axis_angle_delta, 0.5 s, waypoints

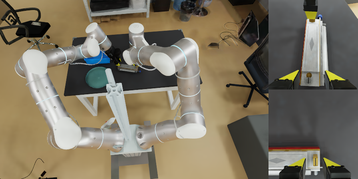R 594 -104 78, 1 0 -100, -28 -96 0, 27. L 637 49 82, -11 -41 -91, -97 25 1, 39. Camera -173 -29 1036, 48 -3 -88, -9 -100 -2

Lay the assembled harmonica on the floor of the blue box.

right position: 0.1 0.1 0.9; rotation: -0.05 -0.02 1.00 8.0; gripper: 0.0
left position: 0.0 -0.1 0.0; gripper: 4.0
